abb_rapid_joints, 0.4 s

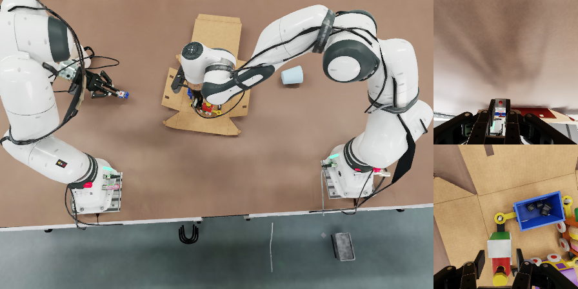R joints 39 38 28 -101 -23 132 12, 284 63 70, -1 -2 -100, 92 -39 0, 52. L joints -32 31 44 -137 -65 101 -11, 369 451 50, -21 -76 -61, 96 -27 0, 19. Camera -255 16 1139, 31 0 -95, -6 -100 -1
T_ROB_R: MoveAbsJ [38.8,38.2,28.0,-100.9,-23.0,132.2,11.8], vmax, fine, tool0;
T_ROB_R: g_MoveTo 51.9;
T_ROB_L: MoveAbsJ [-31.8,31.3,44.0,-137.2,-65.3,100.6,-10.8], vmax, fine, tool0;
T_ROB_L: g_MoveTo 18.9;

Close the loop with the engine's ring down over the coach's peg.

T_ROB_R: MoveAbsJ [39.5,39.1,27.3,-100.6,-23.2,134.1,11.9], vmax, fine, tool0;
T_ROB_R: g_MoveTo 52.4;
T_ROB_L: g_MoveTo 17.8;
